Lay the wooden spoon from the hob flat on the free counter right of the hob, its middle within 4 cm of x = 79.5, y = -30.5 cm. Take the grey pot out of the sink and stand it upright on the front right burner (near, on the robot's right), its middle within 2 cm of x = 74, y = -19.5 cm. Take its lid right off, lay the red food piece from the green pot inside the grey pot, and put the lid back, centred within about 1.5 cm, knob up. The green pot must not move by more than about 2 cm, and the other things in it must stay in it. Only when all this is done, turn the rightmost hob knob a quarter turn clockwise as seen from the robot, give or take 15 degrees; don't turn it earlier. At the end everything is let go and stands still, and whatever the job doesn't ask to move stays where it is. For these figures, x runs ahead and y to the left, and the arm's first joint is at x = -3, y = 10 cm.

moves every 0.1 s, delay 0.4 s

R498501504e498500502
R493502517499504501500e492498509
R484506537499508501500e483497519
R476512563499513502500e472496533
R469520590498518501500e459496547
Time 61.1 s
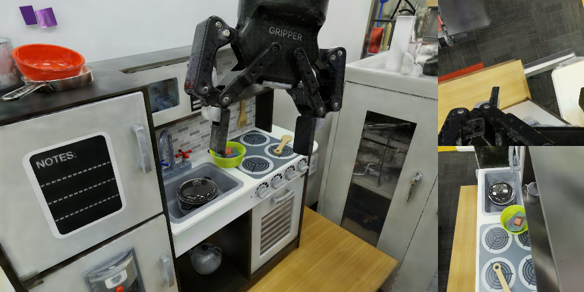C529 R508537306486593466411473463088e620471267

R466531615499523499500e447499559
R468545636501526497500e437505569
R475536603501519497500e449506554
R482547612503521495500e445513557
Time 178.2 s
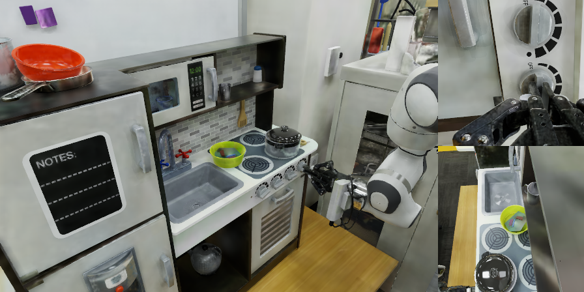C529 R569643465434501575508401508009e601538358

R501499498
R501499498500500502491e499500500
R501499498498500504491e499500500
R501499498495500507491e499500500
R501499498492500511491e499500500
R501499498489500514491e499500500
R500499498486500517491e499500500
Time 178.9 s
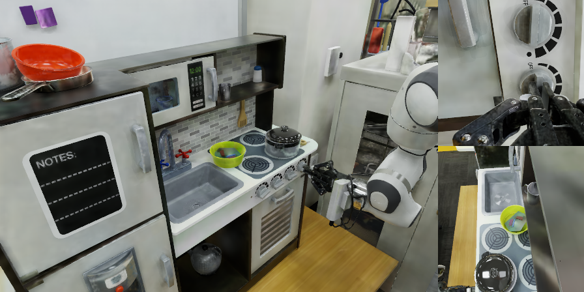C529 R569643465434501575508401509009e601538358

R500499498483500520491e499500500
R500499498481500523491e500500500
R500499498479500525491e500500500
R500499499477500526491e500500500
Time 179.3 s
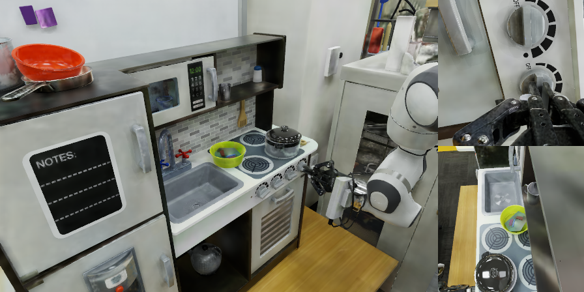C529 R569643465434501575519404518009e601538358

R500499499476500527491e500500500
R500499499475500528491e500500500
R500499499475500529491e500500500
R500499499475500529491e500500500
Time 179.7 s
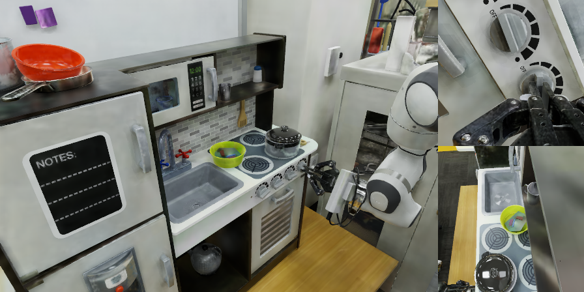C529 R570643465434501575541417537009e601538358

R500499499475500528491e500500500
R500499499476500528491e500500500
R500499499476500527491e500500500
R500499499478500525491e500500500
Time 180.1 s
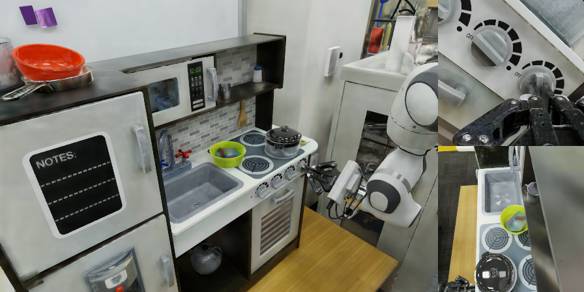C529 R570643465435501576562444554009e601538358

R499499499479500523491e500500500
R499499499481500521491e500500500
R499500500483500519491e500500500
R499500500486500516491e500501500
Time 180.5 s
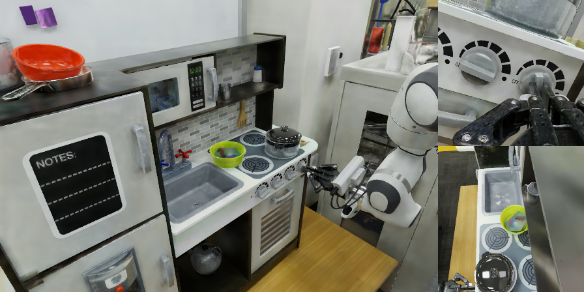C529 R570643465435501576574477564009e601538358

R499500500489499513491e500501500
R499500500493499509491e500501500
R499499500496499506491e500501500
R499499500498499504491
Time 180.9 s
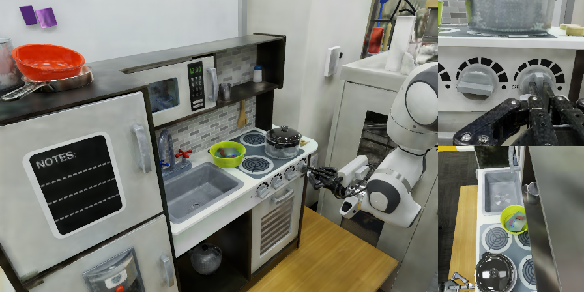C529 R570644465435501576576503565009e601537358

R499499500499499503491
hold
hold
hold
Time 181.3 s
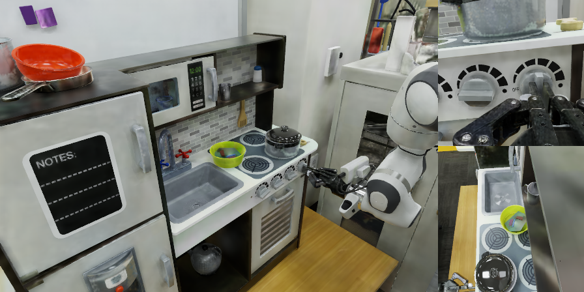C529 R570644465435501576576511564009e601537358

hold
R499499500500499501527
R499499500500499500527
R499499500501499500527
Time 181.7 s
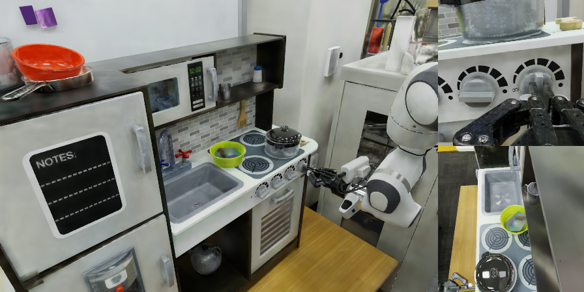C529 R570644465435501576576513564009e601537358

R500500500500499500516
hold
hold
hold
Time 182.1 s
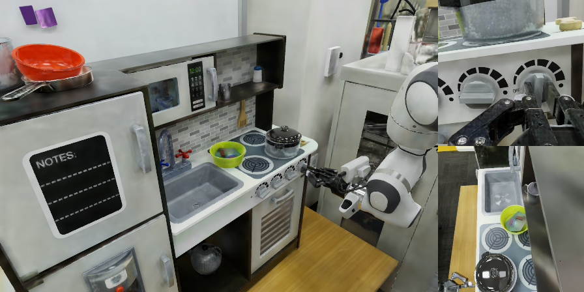C529 R569643465435501576575514564031e601537358

hold
hold
hold
hold
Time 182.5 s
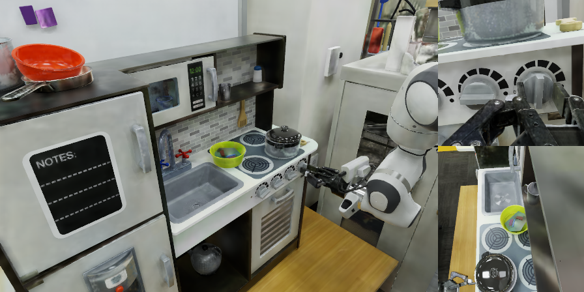C529 R569643465435501576575514564036e601537358

hold
R503501497
R506501494
R513501485
R520500477
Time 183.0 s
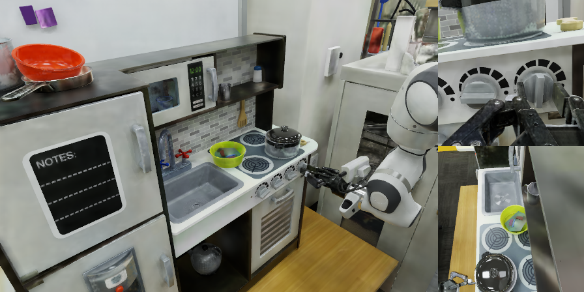C529 R570643465434501575575514565036e601537358

R524499472
R526497471
R520495477
R513494482
R505494489502501498500
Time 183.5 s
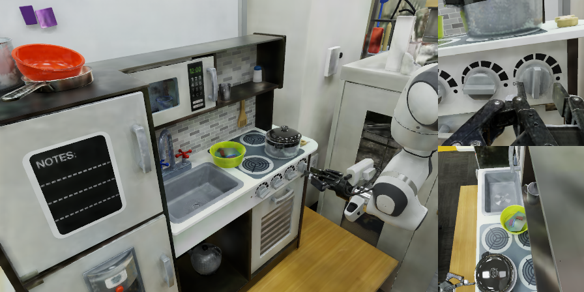C529 R574645461434501575574515566036e602537358

R500494494502501498500
R498495496502501498500
R498496497502500497500
R498497497502500497500
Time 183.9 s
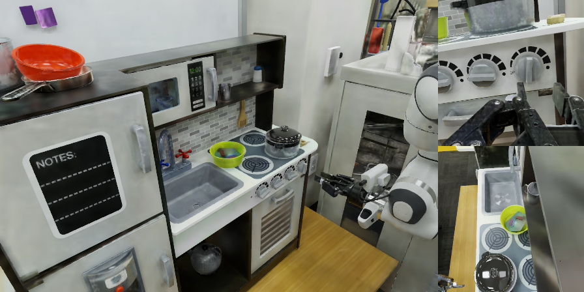C529 R580645455434501575574516565036e605535358

R498497497502500498500e504495499
R498497498502501498500e504495499
R499497498502501498500
R499497499502501498500
R499497499
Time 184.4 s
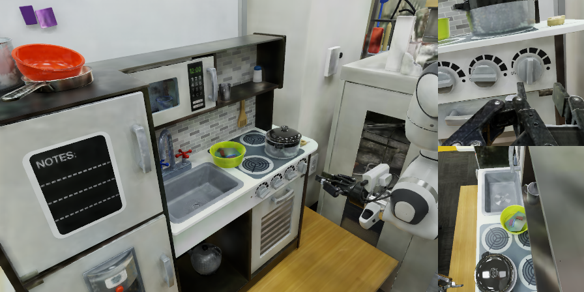C529 R580644454434501575574516565036e605534358

R499497499
R499497499
R499497499
R499497499
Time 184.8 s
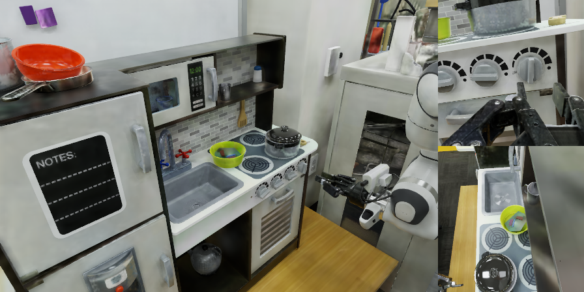C529 R580644454434501575574516565036e605534358

R500498499
hold
hold
hold
R499502500
